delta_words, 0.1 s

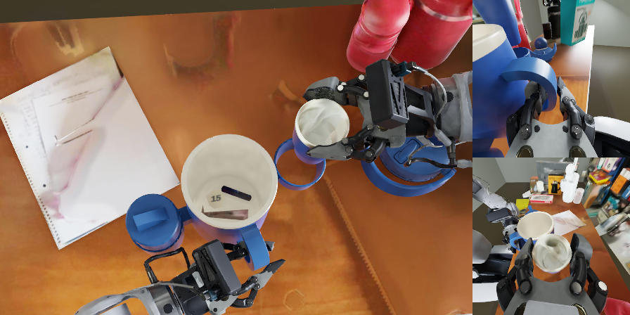R 93 691 275, -97 22 -3, -3 -2 100, 70. L 51 833 131, 88 9 47, 46 10 -88, 15. Camera 977, 0 95 32, 100 0 0

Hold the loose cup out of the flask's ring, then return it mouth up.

R right 16 down 2 away 30 tipnear 1 cw 1 tipright 1 close 40 L right 0 tipaway 0 close 15
